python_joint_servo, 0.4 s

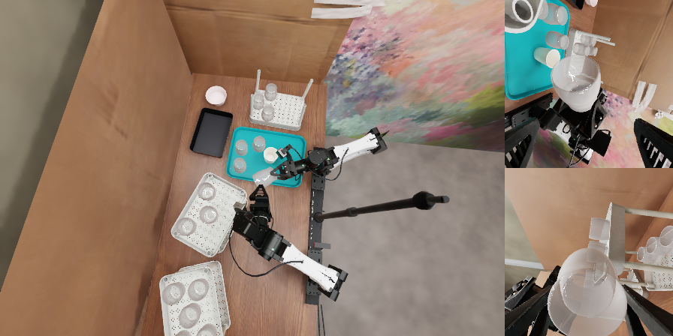R joints 27 29 22 9 4 84, 261 -132 317, 92 39 6, 10 -9 -99, 60. L joints -25 93 100 -56 55 -59, 292 -34 373, 0 -90 -43, 21 -42 88, 90. Camera 314 125 1310, 3 -27 -96, -99 -11 0
right.servo_j([0.469, 0.508, 0.382, 0.150, 0.065, 1.470])
right.gripper.move(0.060)
left.servo_j([-0.433, 1.618, 1.753, -0.972, 0.959, -1.038])
left.gripper.move(0.090)

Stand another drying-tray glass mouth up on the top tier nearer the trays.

right.servo_j([0.483, 0.483, 0.391, 0.171, 0.091, 1.470])
right.gripper.move(0.041)
left.servo_j([-0.444, 1.615, 1.742, -0.966, 0.951, -1.060])
